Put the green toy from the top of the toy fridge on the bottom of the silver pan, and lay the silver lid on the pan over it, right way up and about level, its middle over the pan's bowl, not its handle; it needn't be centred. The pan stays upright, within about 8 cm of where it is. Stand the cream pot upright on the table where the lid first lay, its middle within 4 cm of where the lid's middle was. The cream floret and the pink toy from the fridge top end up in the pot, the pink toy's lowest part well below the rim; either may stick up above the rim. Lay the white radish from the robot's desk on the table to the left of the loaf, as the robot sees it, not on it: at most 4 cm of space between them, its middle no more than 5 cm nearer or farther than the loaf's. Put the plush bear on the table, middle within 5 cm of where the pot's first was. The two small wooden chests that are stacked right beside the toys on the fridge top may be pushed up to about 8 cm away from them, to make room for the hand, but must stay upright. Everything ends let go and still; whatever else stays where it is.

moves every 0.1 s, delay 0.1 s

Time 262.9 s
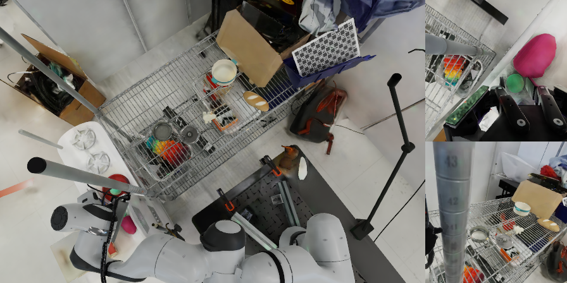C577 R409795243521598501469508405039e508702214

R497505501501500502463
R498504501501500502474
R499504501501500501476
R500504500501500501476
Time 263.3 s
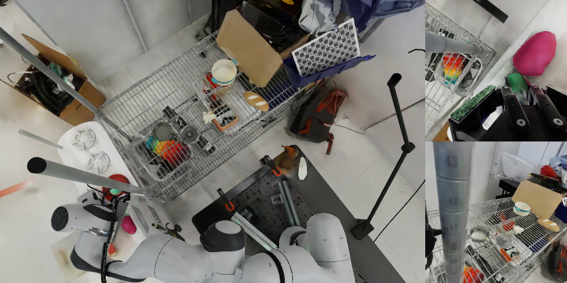C577 R408795243520598502469508405024e508702214

R500504500501500500476
R500504500
R500504500
R500504500
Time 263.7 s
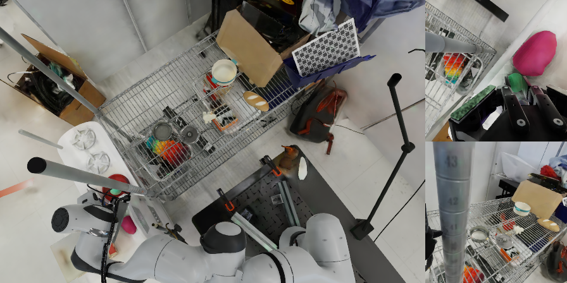C577 R408795243519598502469508405024e508701213

R500504500
R500504500
R500504500
R500504500
R500504500
R500504500
R500504500
R500504500
R500504500
R500504500
R500504500
R500504500
R500504500
R500504500
R499492500500498500490
R497481500499495499490
R496468497498483498490
R496455495496470497490
R499445493496461496490
R501440491495457496490
R503427482496463497490
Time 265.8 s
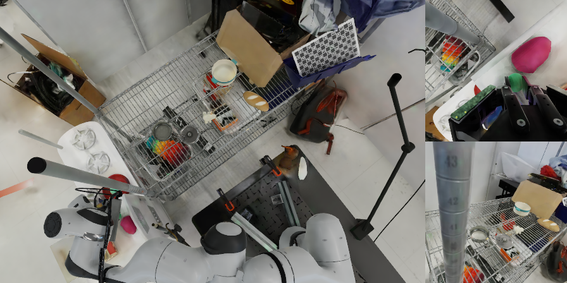C577 R406787241519598505495506400024e509700212

R504416475496470498490
R510407470498477500490
R516402468499482501490
R529404470503489503490
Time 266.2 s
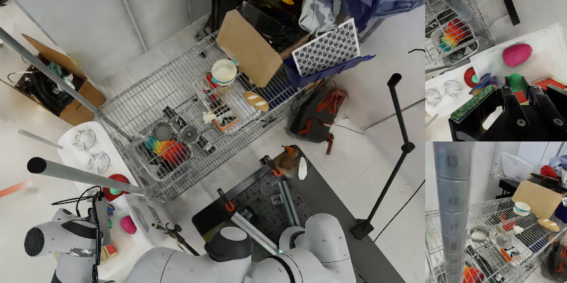C577 R404766233515599507523503403024e512690209

R541407472507496503490
R551411474509500504490
R555415474510503506490
R563421484509504506490
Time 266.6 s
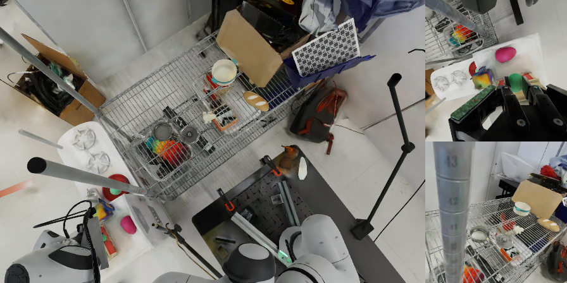C577 R410740223509598515527512404024e524671201

R570426495509505506490
R577440518505504503490
R581453535501502500490
R582468551499501498490
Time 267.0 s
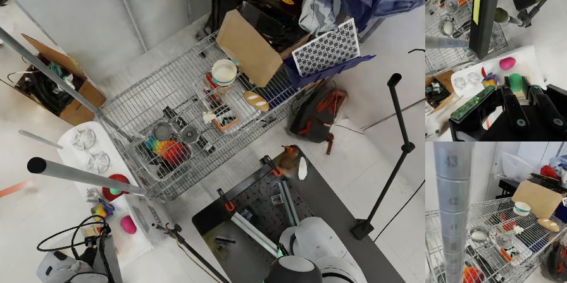C577 R427719222505597525522523405024e543653199

R581477559498500497490
R576493562498499498490
R570505561498498498490
R560525559499497499490
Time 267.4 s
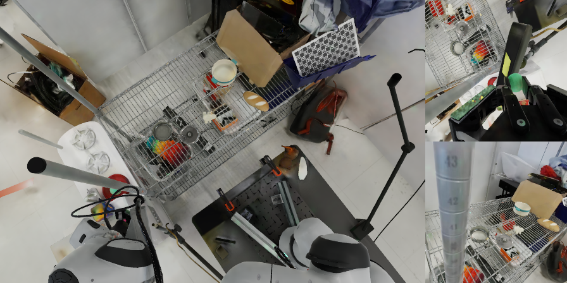C577 R448714240509597524520522404024e561643210

R551539557499497499490
R542550556500496499490
R536555557501496499490
R532556558501496499490
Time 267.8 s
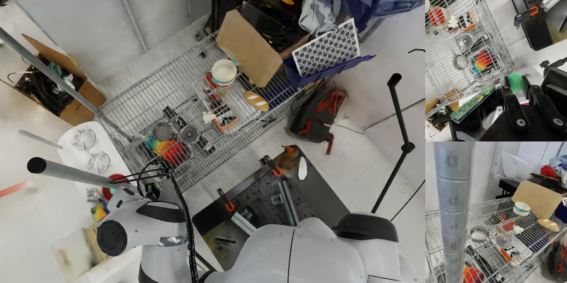C577 R463728257510597523520520404024e572640220

R530555558502496499490
R528554560502497499490
R526554562503497498490
R517555566504497497490
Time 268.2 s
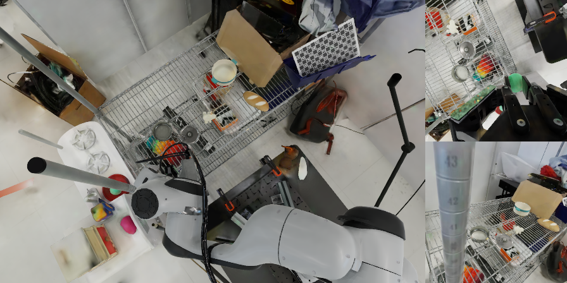C577 R473748272510597522520519404024e572641222

R509556569504497497490
R493556572501494498490
R480556576500490498490
R464553577498487498490
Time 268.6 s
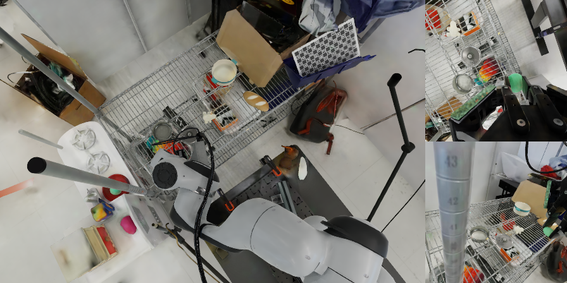C577 R478766289508598520521518404024e559644219

R451551575496486498490
R439548571494485499490
R432547569492484500490
R430546566490484501490
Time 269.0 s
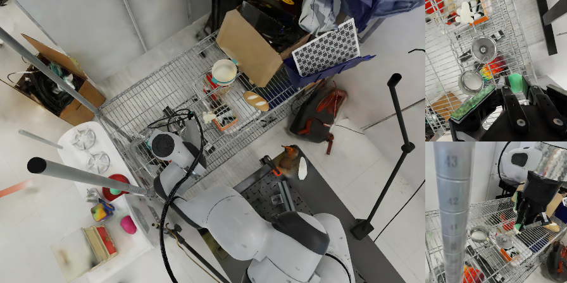C577 R469781309504599516531514406024e536658223

R430546564489484501490
R434542560489485501490
R437539555490485501490
R446531544491487501490
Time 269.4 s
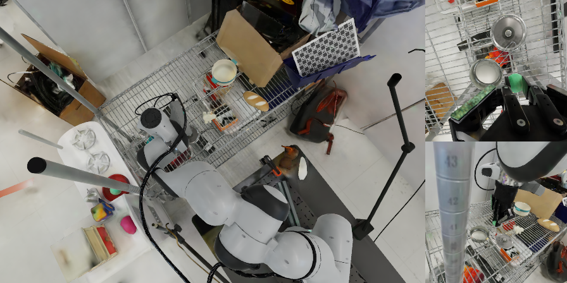C577 R454795327501600508541507409024e524678239

R453524535492489502490
R465513523495492502490
R474503514496493501490
R482496506497495501490
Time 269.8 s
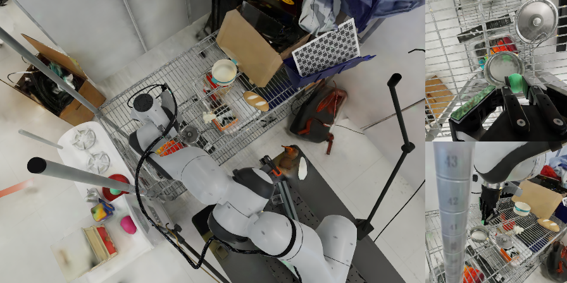C577 R444804336500600503547503412024e520696251

R486492502497495501490
R489491501497496501490
R492492501497496501490
R493492503498497501490
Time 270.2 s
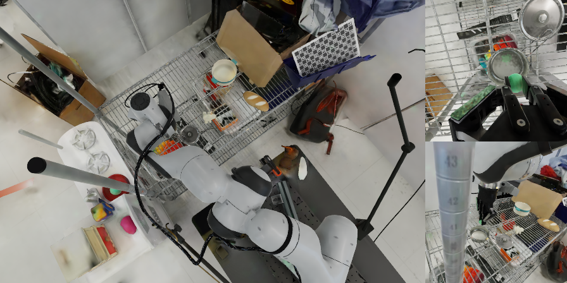C577 R442804337500600502549502413024e520700253

R492492503
R492493502
R493495500
R496497499
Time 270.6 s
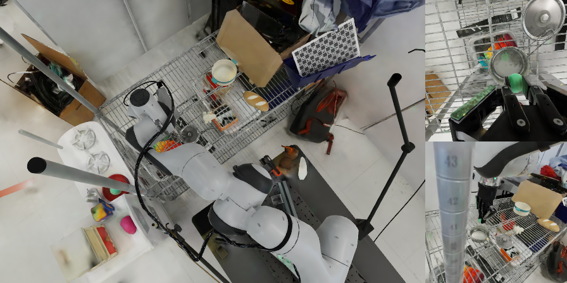C577 R441803338500600500551501414024e521701254

hold
hold
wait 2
R501515499
R500530499501499501490
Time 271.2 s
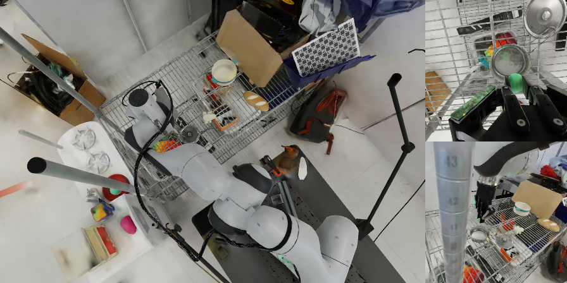C577 R440802337499600500551501414024e521702254

R499541499
R497548500502499502490
R495550502503499502490
R494536503503499502490
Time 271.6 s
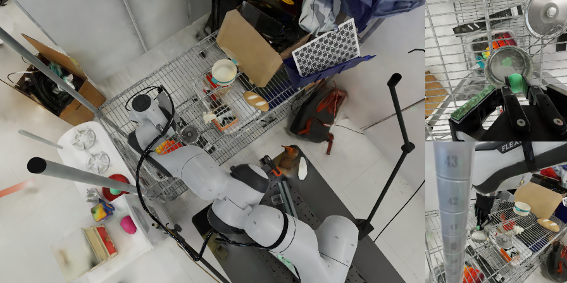C577 R441814336500600500552500414024e520707255

R491527503502499502490
R489520502502500503490
R482511499502500503490
R477506495502501503490
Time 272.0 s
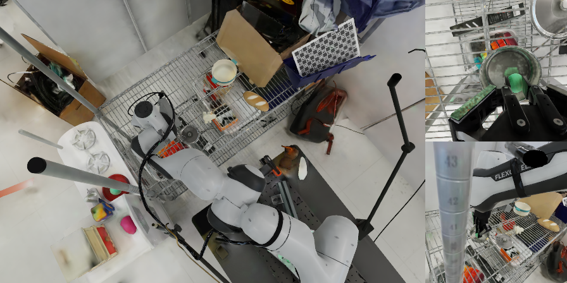C577 R440823335500600501553501415024e519714255

R472503491502501502490
R472501489
R475501488
R483501492
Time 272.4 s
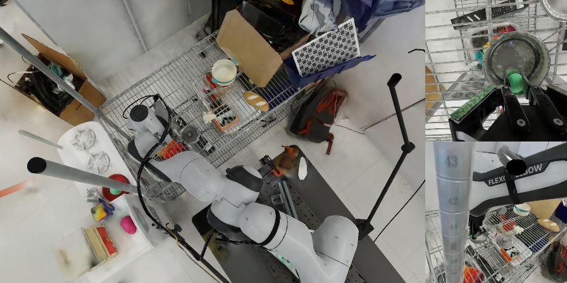C577 R433824332498600501554502416024e519718255

R486501494
R488500496
R489500496
R490500497
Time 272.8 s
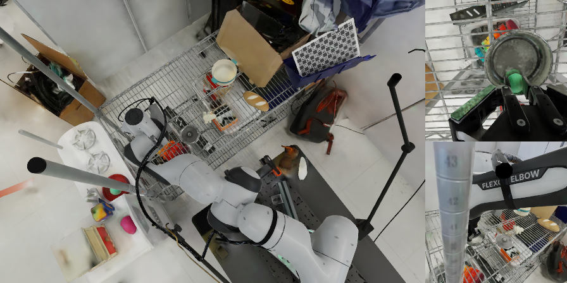C577 R429824329497600501554502416024e518722254

R491500498
R492500499
R492500499502502499490
R494499501502502499490
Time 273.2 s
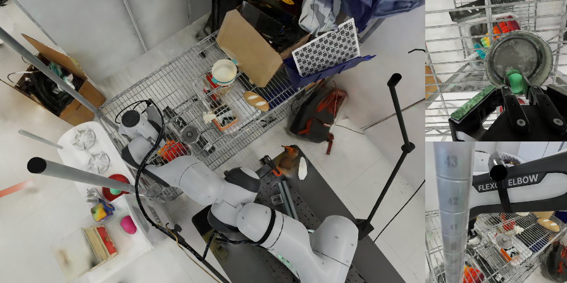C577 R426824326497600500554502416024e518725254

R497499504502502499490
R499500505503502499490
R501500506503502499490
R501499506503502499490
